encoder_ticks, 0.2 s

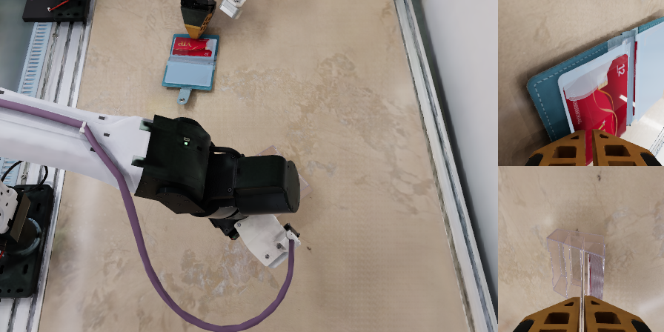R joints -6 101 81 -48 -19 52, 410 -294 142, 38 27 -88, -72 -50 -47, 0. L joints -8 113 64 -48 41 10, 285 155 22, -19 -63 -75, -22 -72 66, 0. Camera 382 -537 753, 2 44 -90, 100 -3 1
1977,3199,2970,1500,1833,2639,0,1958,3335,2773,1507,2515,2161,0

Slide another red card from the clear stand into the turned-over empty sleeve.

1977,3193,2967,1498,1824,2635,0,1957,3357,2757,1522,2445,2157,0
